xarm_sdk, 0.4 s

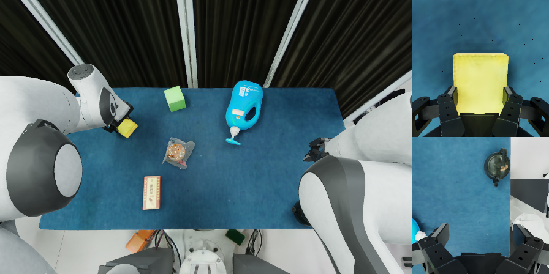R 330 -248 301, 0 1 -100, -100 -2 0, 85. L 570 374 21, 0 0 -100, -88 48 0, 54. Camera 193 1 835, 39 3 -92, 7 -100 0
right.set_servo_cartesian([330.1, -248.0, 301.4, -180.0, 0.3, -88.9])
right.set_gripper_position(849)
left.set_servo_cartesian([569.8, 374.0, 20.6, 179.9, 0.1, -118.5])
left.set_gripper_position(545)

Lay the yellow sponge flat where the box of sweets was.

left.set_servo_cartesian([567.3, 373.0, 23.2, 179.8, 0.1, -118.9])
left.set_gripper_position(140)
